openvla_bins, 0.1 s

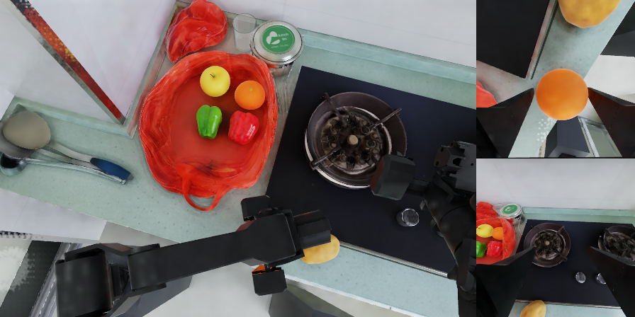R 306 9 495, 19 -50 85, 97 23 -9, 86. L 48 192 679, -1 31 95, 15 94 -30, 86. Camera 752, -1 -30 -95

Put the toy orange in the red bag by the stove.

128 128 128 128 128 128 255 127 128 127 128 128 128 255
